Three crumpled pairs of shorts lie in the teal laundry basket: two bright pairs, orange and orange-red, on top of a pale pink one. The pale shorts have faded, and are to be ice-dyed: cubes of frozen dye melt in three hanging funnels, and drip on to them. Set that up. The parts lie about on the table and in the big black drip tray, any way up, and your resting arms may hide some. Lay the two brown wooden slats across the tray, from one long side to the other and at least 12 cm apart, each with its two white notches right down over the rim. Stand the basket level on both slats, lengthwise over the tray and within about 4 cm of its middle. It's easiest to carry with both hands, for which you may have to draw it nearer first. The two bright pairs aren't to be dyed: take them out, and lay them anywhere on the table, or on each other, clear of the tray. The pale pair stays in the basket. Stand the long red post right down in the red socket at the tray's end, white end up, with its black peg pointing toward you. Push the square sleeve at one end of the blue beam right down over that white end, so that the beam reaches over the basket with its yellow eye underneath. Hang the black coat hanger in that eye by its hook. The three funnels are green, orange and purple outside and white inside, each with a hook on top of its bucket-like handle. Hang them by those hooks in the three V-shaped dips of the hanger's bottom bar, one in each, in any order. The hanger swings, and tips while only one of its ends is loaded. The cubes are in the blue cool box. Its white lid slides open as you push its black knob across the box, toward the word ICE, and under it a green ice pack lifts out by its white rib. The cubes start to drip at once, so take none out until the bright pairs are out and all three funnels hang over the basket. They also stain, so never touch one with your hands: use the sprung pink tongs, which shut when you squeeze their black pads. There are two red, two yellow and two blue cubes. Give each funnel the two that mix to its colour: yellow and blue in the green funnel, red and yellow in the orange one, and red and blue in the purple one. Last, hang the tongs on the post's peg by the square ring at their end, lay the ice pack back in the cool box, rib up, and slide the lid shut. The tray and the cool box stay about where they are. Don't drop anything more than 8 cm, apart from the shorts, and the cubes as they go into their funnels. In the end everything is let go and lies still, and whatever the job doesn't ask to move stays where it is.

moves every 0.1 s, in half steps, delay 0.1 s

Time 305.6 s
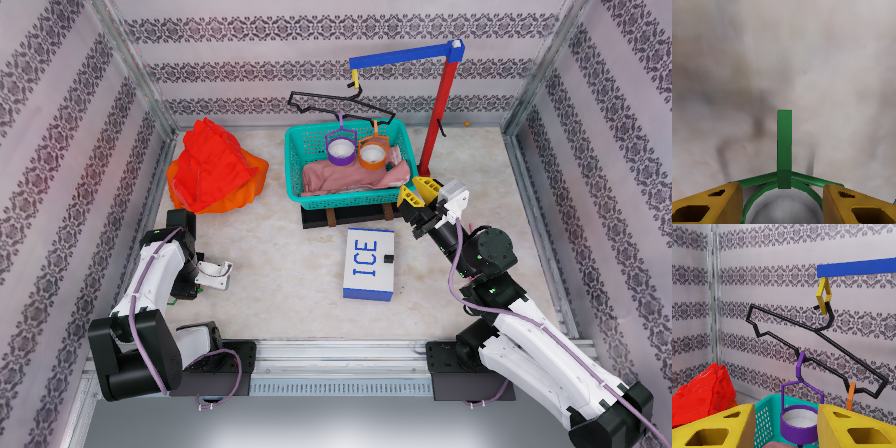C560 R536642358443477579581499558026 L408719335474597502500502400034

L493530498
L493530498
L496528499
L496522499
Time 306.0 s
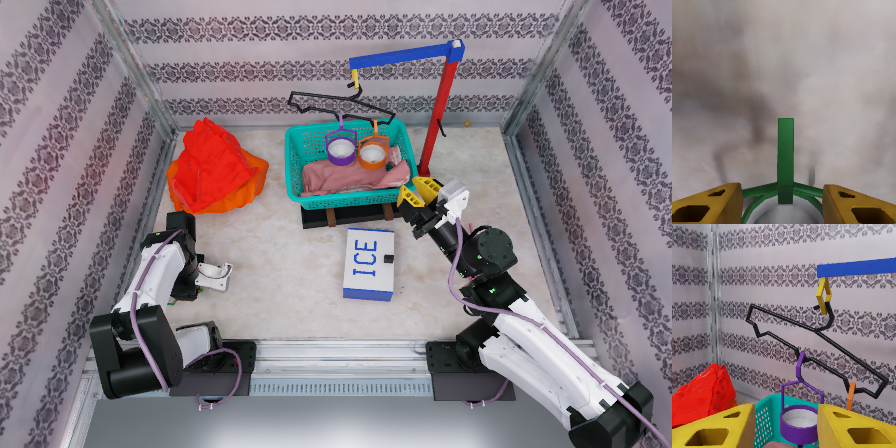C560 R536642358443477579581499558026 L407721335474596502500502400034

L497516499
L499514498
L501512496
L501512496
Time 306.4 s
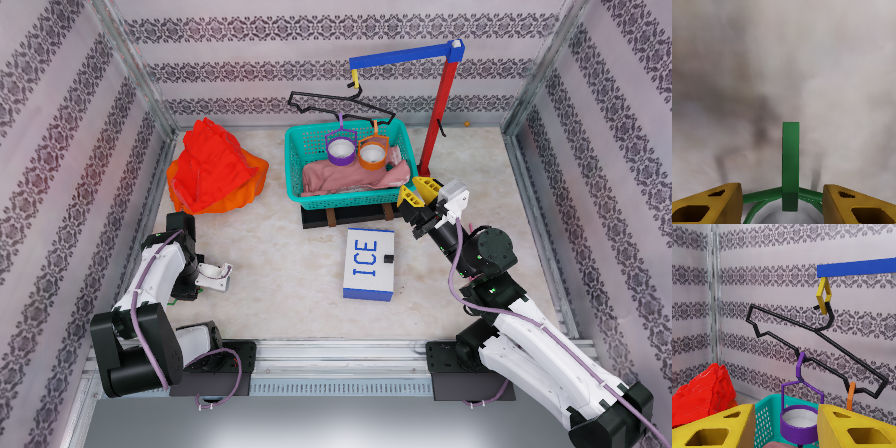C560 R536642358443477579581499558026 L407722335474596503499503400034

L501512496
L501510496
L499506498
hold
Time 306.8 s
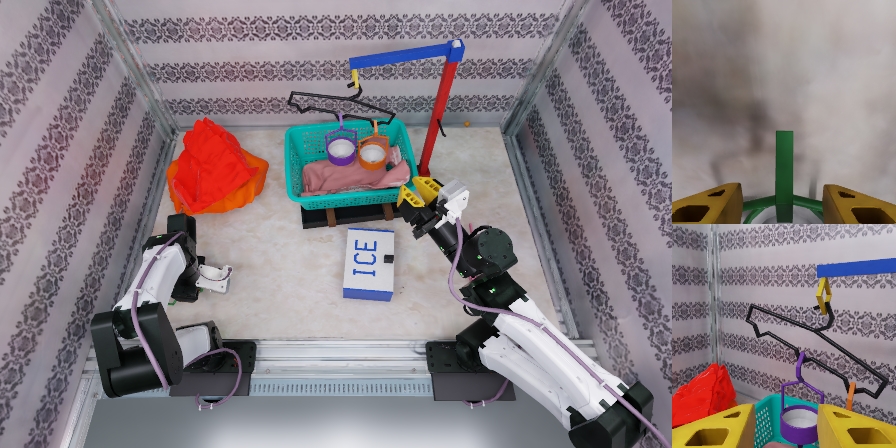C560 R536642358443477579581499558026 L407723334474596502498502400034

hold
hold
hold
hold
